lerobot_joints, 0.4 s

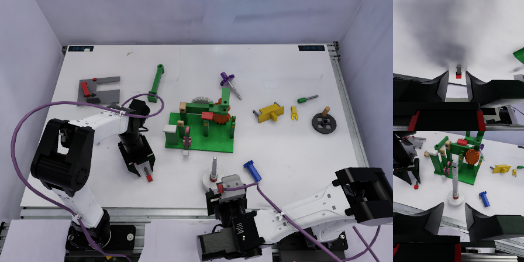R joints 101 83 45 -44 76 81, 112 -44 139, 94 22 -26, 23 -97 1, 52. L joints -18 100 55 -50 4 -45, 217 200 16, -11 -4 -99, 45 -89 -1, 41. Camera -155 3 955, 48 2 -88, 0 -100 -2
{"right_j1.pos": 100.8, "right_j2.pos": 83.5, "right_j3.pos": 44.7, "right_j4.pos": -43.6, "right_j5.pos": 75.9, "right_j6.pos": 80.9, "right_grip.pos": 62, "left_j1.pos": -18.4, "left_j2.pos": 100.0, "left_j3.pos": 55.2, "left_j4.pos": -49.6, "left_j5.pos": 3.6, "left_j6.pos": -45.1, "left_grip.pos": 49}

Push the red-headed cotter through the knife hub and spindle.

{"right_j1.pos": 100.8, "right_j2.pos": 83.5, "right_j3.pos": 44.7, "right_j4.pos": -43.6, "right_j5.pos": 75.9, "right_j6.pos": 81.0, "right_grip.pos": 62, "left_j1.pos": -18.9, "left_j2.pos": 100.5, "left_j3.pos": 55.0, "left_j4.pos": -48.4, "left_j5.pos": 3.9, "left_j6.pos": -45.1, "left_grip.pos": 0}
